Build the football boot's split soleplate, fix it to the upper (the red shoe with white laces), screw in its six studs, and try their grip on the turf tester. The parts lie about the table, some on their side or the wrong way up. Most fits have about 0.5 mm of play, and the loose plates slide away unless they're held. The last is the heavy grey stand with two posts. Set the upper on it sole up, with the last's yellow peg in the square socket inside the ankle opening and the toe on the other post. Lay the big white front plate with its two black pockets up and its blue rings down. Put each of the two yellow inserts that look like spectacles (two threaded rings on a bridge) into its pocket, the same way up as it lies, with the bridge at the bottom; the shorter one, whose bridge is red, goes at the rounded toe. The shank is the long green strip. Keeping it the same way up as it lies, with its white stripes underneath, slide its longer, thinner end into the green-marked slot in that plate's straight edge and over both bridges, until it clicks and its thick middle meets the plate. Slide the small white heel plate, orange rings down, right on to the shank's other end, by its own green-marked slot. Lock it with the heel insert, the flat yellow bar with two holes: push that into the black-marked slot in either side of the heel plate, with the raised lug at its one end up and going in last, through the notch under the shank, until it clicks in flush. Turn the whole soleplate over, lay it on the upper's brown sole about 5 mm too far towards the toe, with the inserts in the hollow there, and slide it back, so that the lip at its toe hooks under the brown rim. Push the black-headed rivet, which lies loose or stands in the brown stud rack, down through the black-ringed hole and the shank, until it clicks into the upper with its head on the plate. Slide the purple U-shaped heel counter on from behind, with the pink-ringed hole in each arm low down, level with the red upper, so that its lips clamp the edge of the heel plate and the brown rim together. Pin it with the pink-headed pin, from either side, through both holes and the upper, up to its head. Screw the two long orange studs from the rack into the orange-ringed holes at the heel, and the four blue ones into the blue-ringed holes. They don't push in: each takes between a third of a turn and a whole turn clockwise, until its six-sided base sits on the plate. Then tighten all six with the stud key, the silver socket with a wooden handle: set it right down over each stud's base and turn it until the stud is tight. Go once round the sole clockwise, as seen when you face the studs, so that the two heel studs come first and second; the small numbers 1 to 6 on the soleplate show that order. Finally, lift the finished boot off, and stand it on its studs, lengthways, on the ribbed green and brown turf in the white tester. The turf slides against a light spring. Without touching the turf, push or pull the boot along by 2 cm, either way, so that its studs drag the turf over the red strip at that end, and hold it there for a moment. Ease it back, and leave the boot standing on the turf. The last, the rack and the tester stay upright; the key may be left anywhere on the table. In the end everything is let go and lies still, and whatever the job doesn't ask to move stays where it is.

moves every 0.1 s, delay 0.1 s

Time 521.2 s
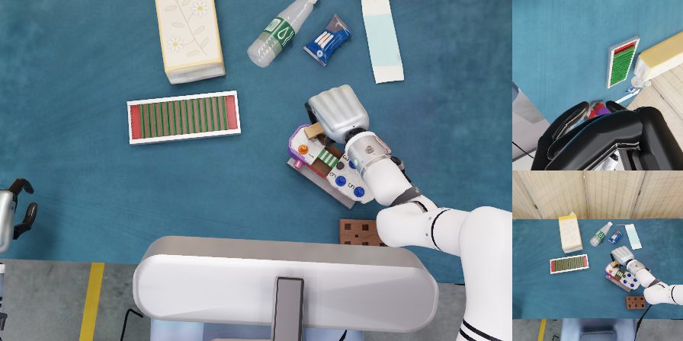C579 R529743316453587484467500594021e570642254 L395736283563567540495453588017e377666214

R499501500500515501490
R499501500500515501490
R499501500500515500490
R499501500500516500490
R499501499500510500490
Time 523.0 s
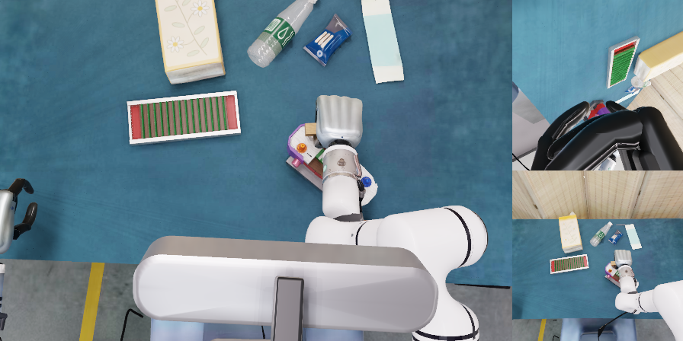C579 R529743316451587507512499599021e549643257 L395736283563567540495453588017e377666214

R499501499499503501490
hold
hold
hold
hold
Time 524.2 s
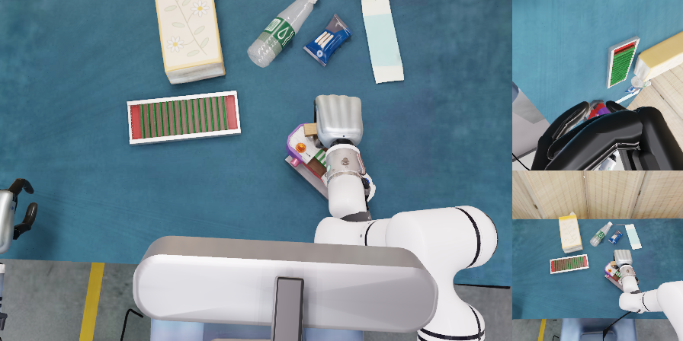C579 R528743316450586504507500600021e551642257 L395736283563567540495453588017e377666214

R502482500
R502477502
R507483499501493500490
R511492495501485500490
R519498493501482498490
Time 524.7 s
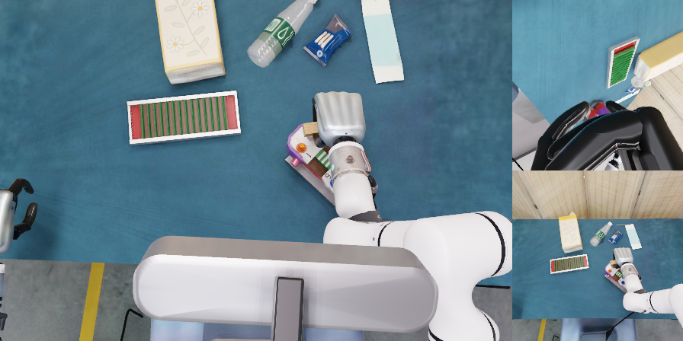C579 R528737314449586499499501600021e556635254 L395736283563567540495453588017e377666214

R517497493501482499490
R516497493501482499490
R517497493502482499490
R517498492502482499490
R517498492501481498490
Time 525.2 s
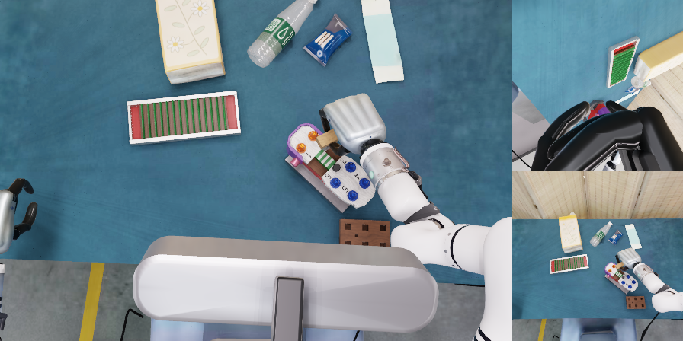C579 R535736309452586483467500594021e575634249 L395736283563567540495453588017e377666214

R516498492501481498490
R516498492502481498490
R516499491502481498490
R516499491502480498490
R510500494502487498490
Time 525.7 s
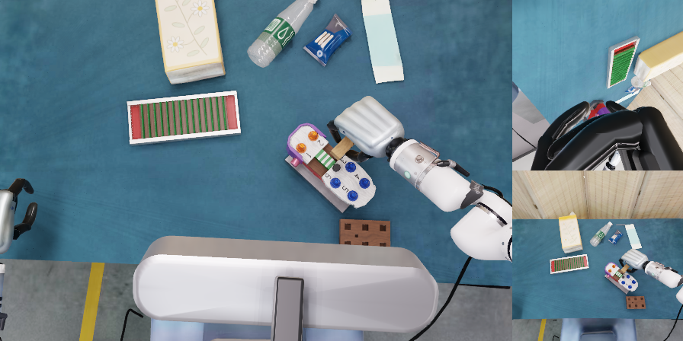C579 R540735305458585470442500581021e589636243 L395736283563567540495453588017e377666214

R507501493502488498490
R505499493501488500490
R508500493501487499490
R503500494500492500490
R502502494501493500490
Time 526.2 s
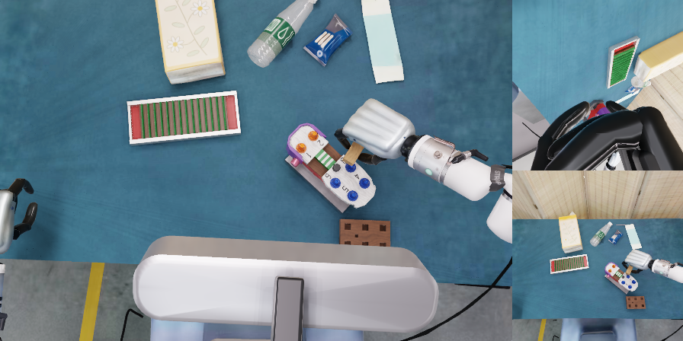C579 R545735302467587463425500566021e589638243 L395736283563567540495453588017e377666214

R502503494501492500490
R504505494500492500490
R504505494500492500490
R502504494500495500490
R500502495
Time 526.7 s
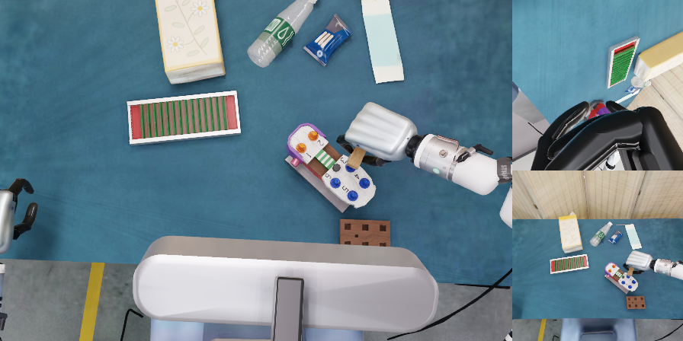C579 R547736301471587460418500558021e589641245 L395736283563567540495453588017e377666214

R499500497
R500500498
R500500498
hold
hold
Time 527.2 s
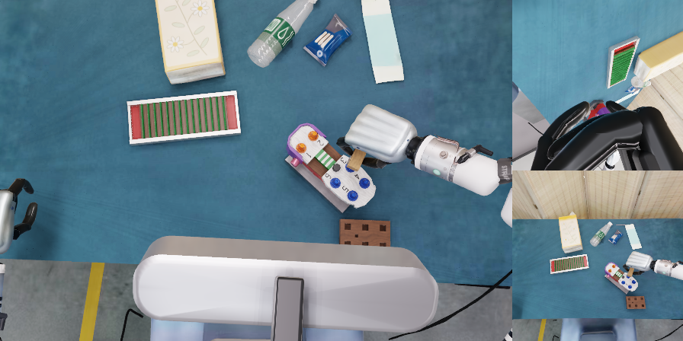C579 R547736300472587460418500557021e589642245 L395736283563567540495453588017e377666214

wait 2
R501505500
R501509500500502501490
R501510499
R501508500500503501490
R500506501
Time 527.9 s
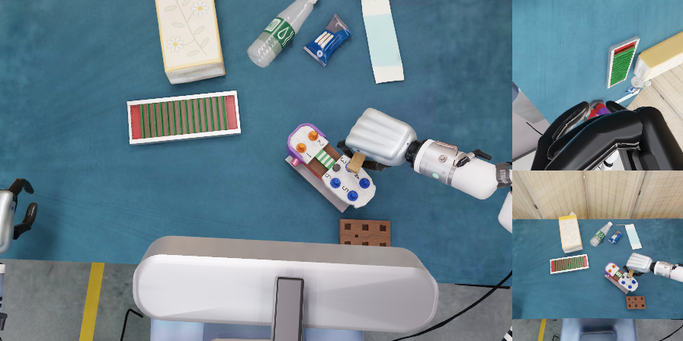C579 R547740299471587460419499558021e590644245 L395736283563567540495453588017e377666214

R500505501
R499505501
R500503501501501500508
hold
hold
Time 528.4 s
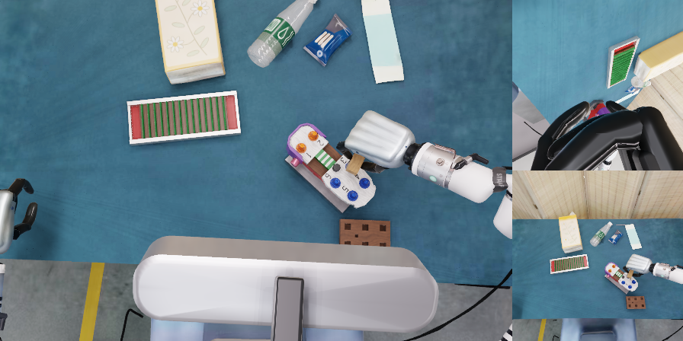C579 R547742299470587461419499559021e591646245 L395736283563567540495453588017e377666214

R500499502
R500499502
R500499501500500500514
R500499501500500500512
hold
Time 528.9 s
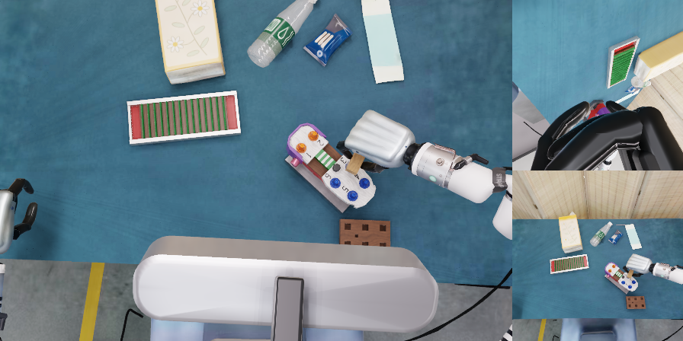C579 R547742300470587461420499560022e591646245 L395736283563567540495453588017e377666214

hold
hold
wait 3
R500501499499495500500
R500503498499491500500
R498506496499489499500
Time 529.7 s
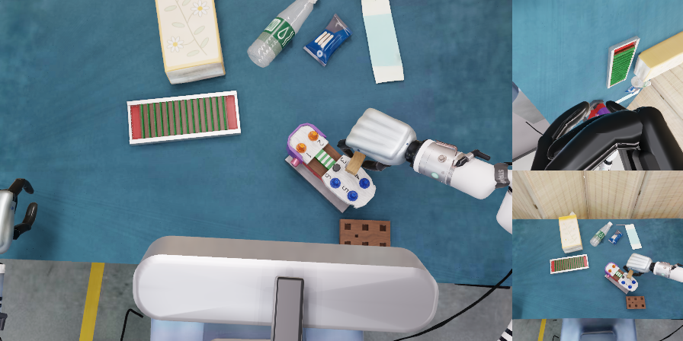C579 R548742300471587460418499557023e590647246 L395736283563567540495453588017e377666214

R497506495498489499500
R497504497499493500489
R498503497499497500489
R499502497499500500495
R499502498
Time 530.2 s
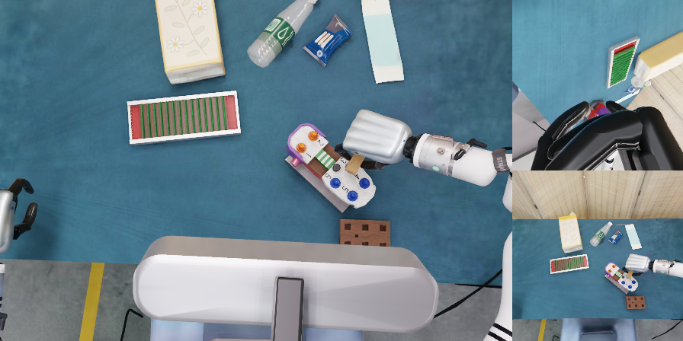C579 R547743300476586456412500547021e588652248 L395736283563567540495453588017e377666214

R500502498
R500502498
R500502498500500500484
R500502499500500500484
R500502499499500500484
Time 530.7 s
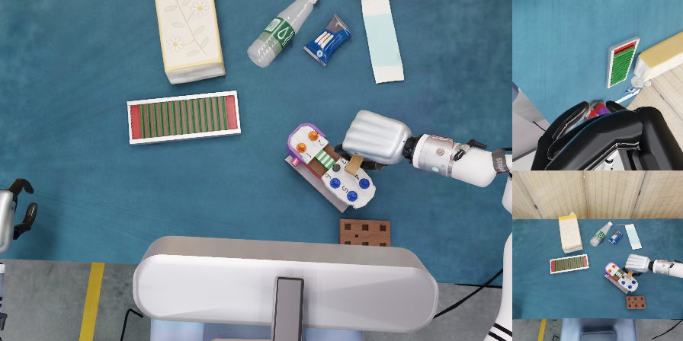C579 R547743299476587456412500547021e588652248 L395736283563567540495453588017e377666214

R500502499
R500502498
R500501498
R500501498
R500501499
